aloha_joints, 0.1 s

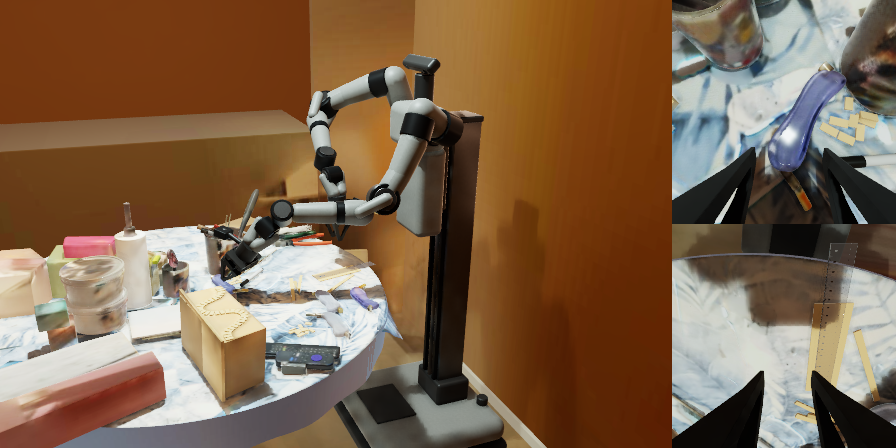R joints -65 36 -89 -115 -42 -22 -67, 272 5 103, 0 -1 -100, -21 98 -1, 38. L joints -24 5 -14 -73 -20 42 -49, 629 87 60, 42 -44 -79, -74 -68 -1, 52. Camera 908 1767 825, -32 -88 -34, -94 34 0
[-0.424, 0.089, -0.239, -1.275, -0.353, 0.733, -0.854, 0.58, -1.133, 0.622, -1.549, -2.008, -0.739, -0.389, -1.175, 0.42]

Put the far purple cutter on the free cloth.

[-0.424, 0.054, -0.211, -1.173, -0.369, 0.631, -0.845, 0.66, -1.133, 0.622, -1.549, -2.008, -0.739, -0.389, -1.175, 0.43]
